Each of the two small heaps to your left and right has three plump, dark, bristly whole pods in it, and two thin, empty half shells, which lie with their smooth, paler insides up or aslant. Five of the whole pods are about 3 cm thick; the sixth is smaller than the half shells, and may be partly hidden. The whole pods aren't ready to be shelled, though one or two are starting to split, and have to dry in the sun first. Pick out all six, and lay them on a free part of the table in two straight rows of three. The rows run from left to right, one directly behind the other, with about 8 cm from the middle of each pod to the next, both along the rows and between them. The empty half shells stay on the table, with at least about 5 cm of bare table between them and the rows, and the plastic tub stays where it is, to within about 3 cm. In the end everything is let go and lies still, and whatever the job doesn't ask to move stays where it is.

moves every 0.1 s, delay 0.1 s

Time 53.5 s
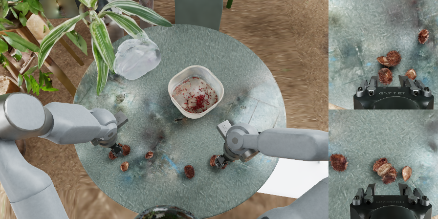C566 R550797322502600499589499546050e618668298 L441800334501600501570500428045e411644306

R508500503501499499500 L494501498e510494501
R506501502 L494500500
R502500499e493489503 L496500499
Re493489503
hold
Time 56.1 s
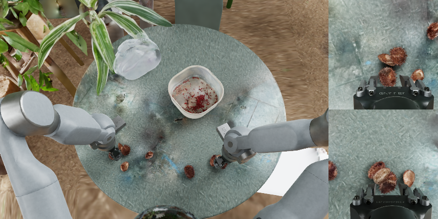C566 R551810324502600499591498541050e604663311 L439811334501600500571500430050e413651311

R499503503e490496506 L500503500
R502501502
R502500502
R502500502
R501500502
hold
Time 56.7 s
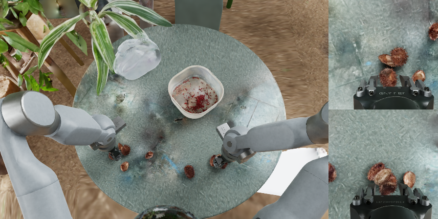C566 R550810325502600499591499541050e602662312 L439812334501600500571499430050e413651311

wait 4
R500500500500501500493 L500500500500500500493
R500500500500501500493 L500500500500500500493
R500500500500500500486 L500500500500500500486
R500500500500500500486 L500500500500500500486
R500500500500500500486 L500500500500500500486
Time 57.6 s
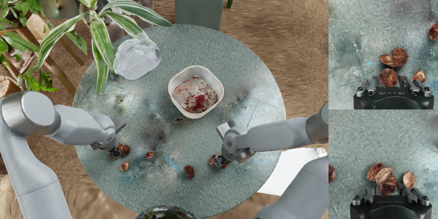C566 R551810325502600499591498541035e602662312 L439812334501600500571499430035e413651311

R500500500500500500486 L500500500500500500486
R500500500500500500486 L501500500500500500486
R500500500500500500486 L501500500499500500486
R500500500500500500486 L500500500499500500493
R500500500500500500493 L500500500500500500493
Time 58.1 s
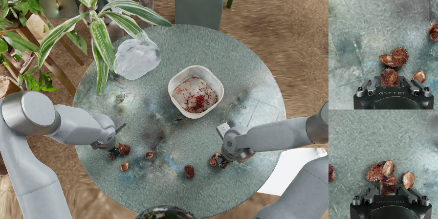C566 R551810325502600499591498541028e603662312 L439812334501600500572499430033e413651311

R500500500500500500493 L501500500500500500493
R507493495500500500493 L501488500
R514485490 L500476499
R510472491 L501469500
R502462496 L501470498
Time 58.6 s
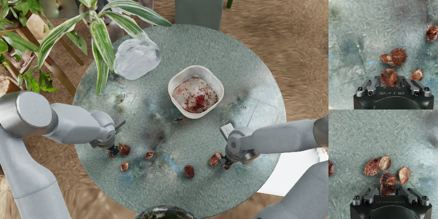C566 R554804322503600499591498541028e605658308 L439804334501600500572499430033e412646308

R498475501e499477488 L500482498
R499492500e494488498 L500495498
R502500498 L500500497
L500500498
L500500498
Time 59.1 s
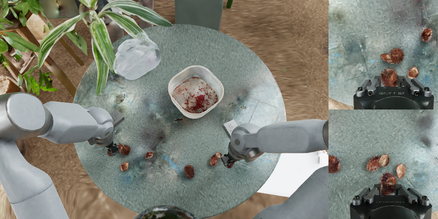C566 R554798323502600500591498541028e606652304 L439800334501600500572499430033e412642305

L500500498
hold
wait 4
R486499504500501500490 L513500493500504500490
R472499509 L527499487500507500490
R465499514501501500490 L536499484500509500490
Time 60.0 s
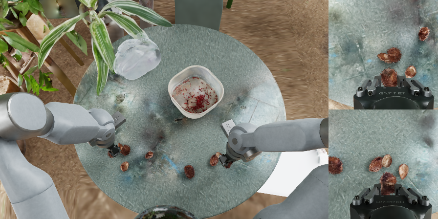C566 R549798324502600499592498539027e602652307 L444799331501600500568499427033e414641306

R477500510 L524499489500506500490
R477500510500501500490 L523499489500506500490
R471499511500503500490e473500517 L528500487501508500490
R466499515e471502517 L536500484500509499490e507506506
R478500510 L523500488500506500490e499507504
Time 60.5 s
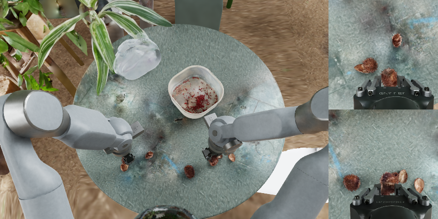C566 R536798328502600499593498536027e591652315 L456799325501600500560500420033e421641308

R477504510500501500490 L523503489500506500490
R471507512500503500490 L528507487500507500490
R468508514e483519516 L532508484500508499490e510516512
R478506510e495519510 L522506490500506500490e500515509
R484511505500502501490 L515510493500505500490
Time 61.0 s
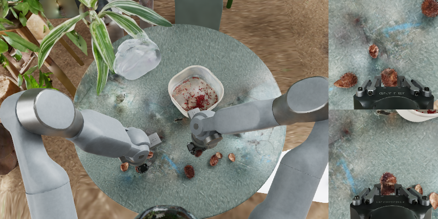C566 R523800334502600499594498534027e582658323 L469802317500600499549499413033e425647312

R488514504 L513514497500505499490
R491514503 L511514498500504500490
R492511504500501500490e504523506 L509511500501503500490e498518508
R493510504e509525504 L508509500e493518506
R493508502 L506508499500502499490
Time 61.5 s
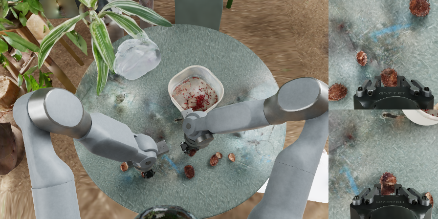C566 R518807336502600500594498533027e580666326 L473808314500600499544499410033e426654316

R495506502500502500490 L506506501
R496505503e505515502 L505505502
R496505502e509518501 L505504501501502500490
R496505501 L505504501e497509503
R496504502 L505505501e496511503
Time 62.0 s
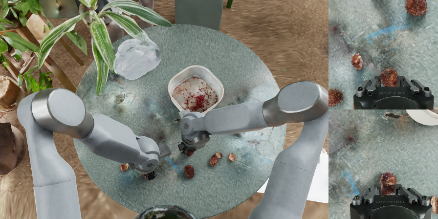C566 R516809336503600499595498531027e582673327 L475811314501600500541499409033e426658318

R498503503 L504504502500501500490
R498501502e507510499 L503501503
Re508510499 L502500503
L502500502
L501500502
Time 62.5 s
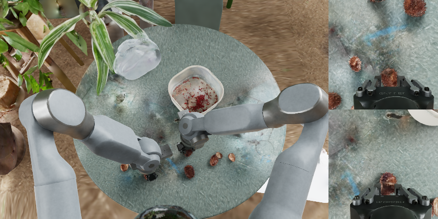C566 R515810337502600500595498531027e584676327 L476811314500600499540499408033e426660318

L501500502
hold
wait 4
R500500500500500500518 L501500500500500500518
R500500500500500500518 L500500500500500500518
R500500500500500500514 L500500500500500500514
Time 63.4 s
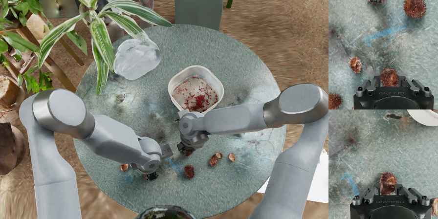C566 R516810337502600500595498531041e584677327 L476811314501600500540499408046e426660318

R500500500500500500505
hold
hold
hold
R502480500500503500500 L499482500
R503460499500506500500 L499463501500501500500
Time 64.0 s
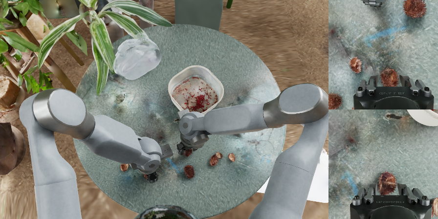C566 R517808336503600499596497529045e586676326 L476809314500600499540499408050e425658317

R509465498501511501500 L491466510500505499500
R519481495500515501500e539507482 L481478516500507499500
R518492493499510500500e535519485 L482489513500504500500
R515498491499511501500 L482497516501504500500e505485493
R520501490500514501500 L476502520500506500500e507486495
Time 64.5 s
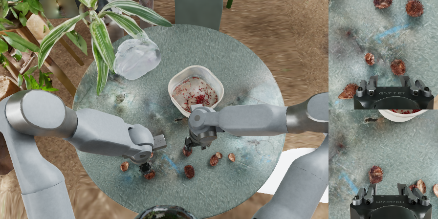C566 R524797335503600499600497508045e600676318 L470799320502600499531498405050e418648312

R519503490499511501500 L476501522501504501500
R519502490499511500500 L478501522501503501500
R521502492500513500500e527519480 L478502520500505500500
R518502491499511501500 L479502521501504500500
R509501493499506501500 L488500512e505495499
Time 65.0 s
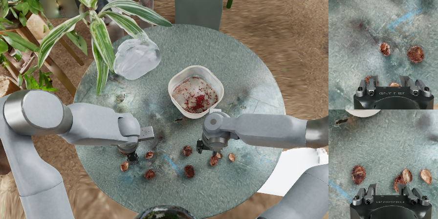C566 R535799331502600498599498486045e611682309 L458800331501600499521499402050e419646310

R507501495500505500500 L491500509500501500500e506495499
R509501495500506500500e512512488 L489500510500503500500
R510502494499505500500e514514487 L488501512
R506501495500504501500 L491500508500501500500
R505500497500504500500 L493500507
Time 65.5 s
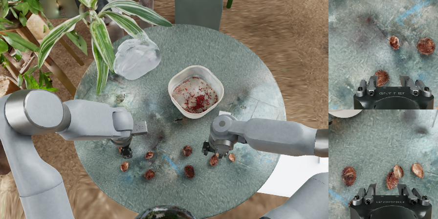C566 R539799330502600498597498477045e617686304 L454800335501600499518499402050e419645310

R504500497500503500500 L494501506500501500500
R503501498500502500500 L495501505
R503501497500502500500 L495501503500501500500
R503501496499503500500 L495500504
R504501496 L495500504500501500500
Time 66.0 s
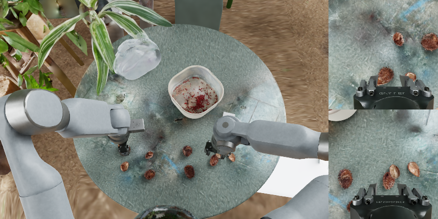C566 R541799329502600498596498472045e619687302 L452801337501600499516499401050e419645310

R503501498e505504495 L497500503
R501501498e503504496 L498500501
hold
hold
hold
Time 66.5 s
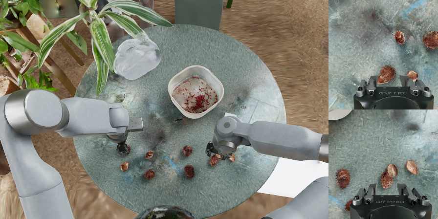C566 R542800328502600498596498471045e619688301 L451801338501600499515499401050e419646310

hold
R500508500500502501500 L500509500500503500500
R499515500500503501500 L500516500500505500500
R501518500 L500517499500505500500
R501515500500501499500 L500513501500504500500e494514505
R501512500 L500511501500503500500e491514504
R500509499500501500500 L501509500500502500500
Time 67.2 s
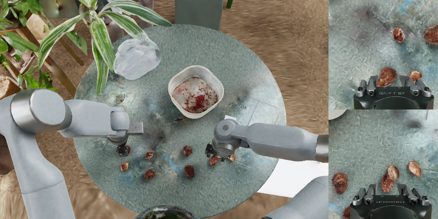C566 R542806329501600498595498468045e618690302 L451808338501600499507499400050e418651313

R500508499 L501507500
R500507500500501500500 L501505501500502500500
R500507500 L501505501
R500507500499501500500e495497506 L500506500500502500500e495508502
R500507500e495497506 L500506500e494509502
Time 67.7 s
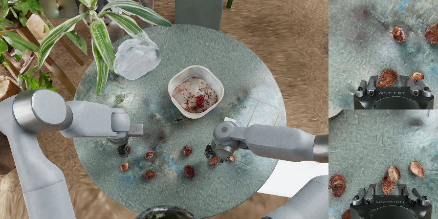C566 R541810328501600498594499466045e618692303 L450811338500600499504499400050e417654314

R501503502 L501503500
hold
hold
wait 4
R500500500501500500460 L501500500500501500460
R500500500500500500460 L500500500500501500460
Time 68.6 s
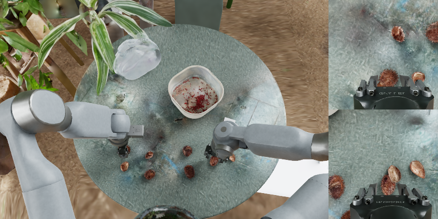C566 R542810329501600498594498466033e617691304 L451812338501600499503499400039e416655314

R500500498500500500467 L501500500500500500462
R500500500500500500474 L501500500500500500466
R500500499500500500474 L500500500500500500466
R500500500500500500474 L500500500500500500466
R495492496 L500488500
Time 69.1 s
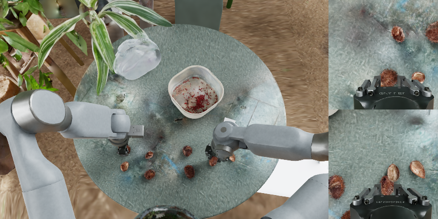C566 R542810329501600498594498466027e617690303 L451812338501600499503499400035e416654313

R490484492 L500476500
R490471495 L500470500
R495463499 L500470498
R498475503 L501482498
R498492501 L501495498
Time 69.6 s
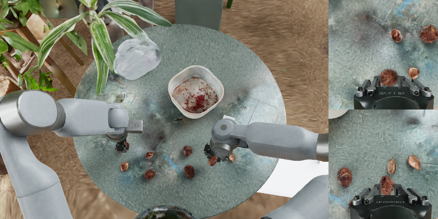C566 R539798327501600498594498466027e618688302 L451799339501600500503500400035e415647309

L500501496
L500500497
L500500497
L500500498
hold
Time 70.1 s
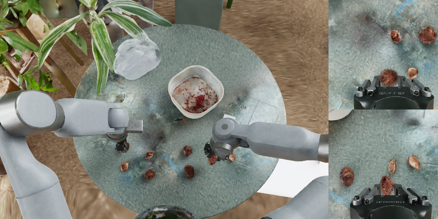C566 R539798327501600498594498466027e618688303 L451800338501600499503499400035e415646309

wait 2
R485499496500495500490
R471499491500490500490
R466499489500488500490
R467499489500488500490
R465499490500488500490
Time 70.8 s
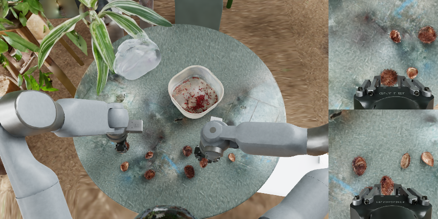C566 R527798323501600498598498480027e610689311 L451800338501600499503499400035e415646309

R466499490500488500490
R467500491500489500490
R466500490500488500490
R467500490500488500490
R467503491500489500490
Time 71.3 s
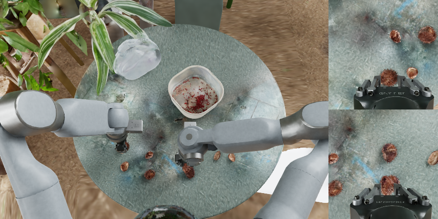C566 R510797319502600498600498502026e595691322 L451800338501600499503499400035e415646309

R468506492500489500490
R471507492500489500490
R482505496500494500490
R492510499500495500490
R496515501501495500490
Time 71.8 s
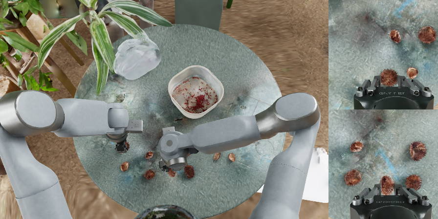C566 R499800316502600499599498516026e583693328 L451800338501600499503499400035e415646309

R498517499500495499490
R499514498500496499490e490499503
R499511500500497500490e492497503
R500508501500497500490
R500507502
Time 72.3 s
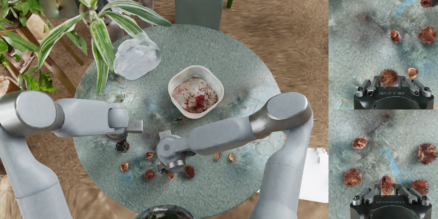C566 R498807316502600499597498524026e579694330 L451799338501600499503499400035e415646309

R499507501500498500490
R499507500
R499506500500498499490
R499506500
R500504500
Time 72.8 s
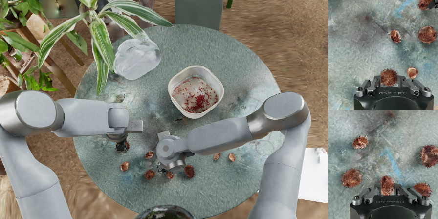C566 R497809316502600499596498527026e578695330 L451799338501600499503499400035e415646309

R501502500e497495501
Re497495501
hold
hold
hold
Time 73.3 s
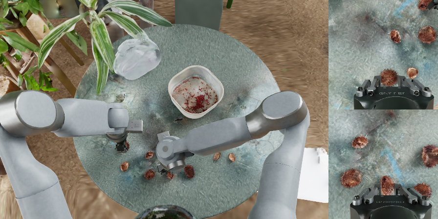C566 R497810316502600499596498527026e577695330 L451799338501600499503499400035e415646309

R500500500500499500514
R500500501500499500514
R500500501500500500512
hold
hold
hold
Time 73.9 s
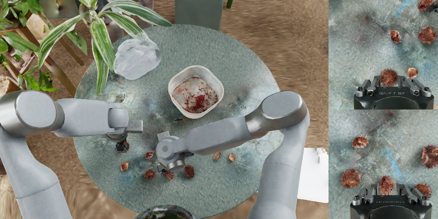C566 R497810316502600499596498528039e578693330 L451799338501600499503499400035e416646309

hold
R501485500500499500500 L514500500
R503470500 L528500499
R503463502501498501500 L536500500
R502478501 L520500501
R513485501500497501500 L521500502
R526484501500495500500 L528500502
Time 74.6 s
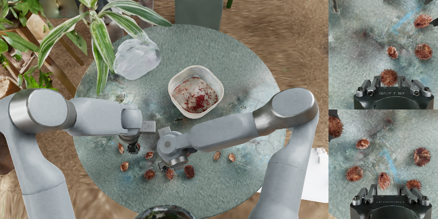C566 R500798316502600499595498531039e584686328 L463799337500600499504499400035e422647312

R532481504500495500500 L537500501
R533483502500495500500e538490481 L534500502
R534486504500495500500e539492478 L534500502
R533487502500495500500 L535500502
R520492502 L523500502
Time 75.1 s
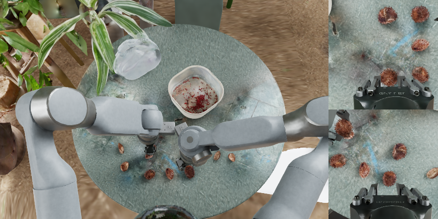C566 R517790318503600499591498541039e600681318 L481799336501600499504499400035e432650315

R521493500500497501500 L520503502
R529490501500495501500 L526507502
R532489503500496500500 L533508500
R520492501e516485483 L521505502
R517494501500499500500e511483486 L510510502
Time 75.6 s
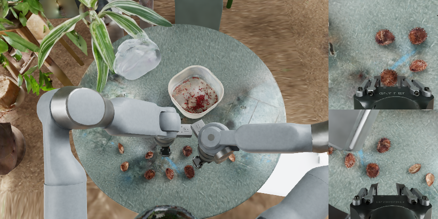C566 R529786318502600499589499546039e612677307 L493801335501600499503499400035e439655318

R519493502500497500500 L505515502
R517494501 L504516501
R513495500500499500500e507488489 L504513502
R510496500e502484492 L503510502
R509497501501498499500 L502508502
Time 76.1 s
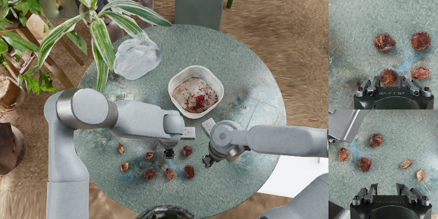C566 R537783319502600499587499549039e617671301 L495808334501600499503499400035e439662320

R507498500 L502507502
R506498499 L501506502
R505498500e498482496 L502505502
R505498499500499501500e495477497 L502505502
R508497501 L502506502
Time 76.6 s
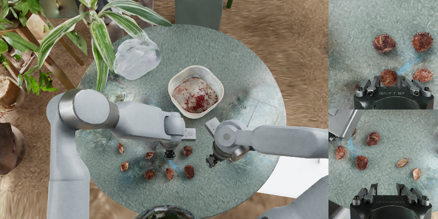C566 R539782319502600500586499550039e617667299 L495810334501600499503499400035e439665321

R505499499 L501504502
Re495490501 L500502502
Re494490502 L500501502
L500501502
hold
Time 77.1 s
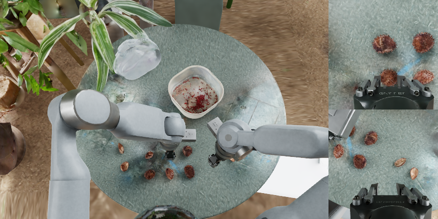C566 R541782319502600500586498551039e616661298 L496811335501600499503499400035e439666322

hold
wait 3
L500500500500500500514
L500500500500500500514
L500500500500500500512
hold
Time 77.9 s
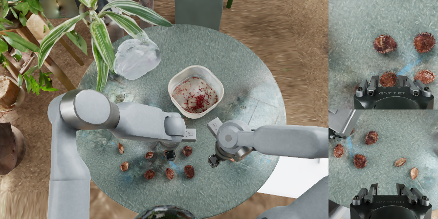C566 R541782319502600500586498551039e616661298 L496811335501600499503499400047e439665321

hold
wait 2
L499478500
L498456500
L488448502
L478452500
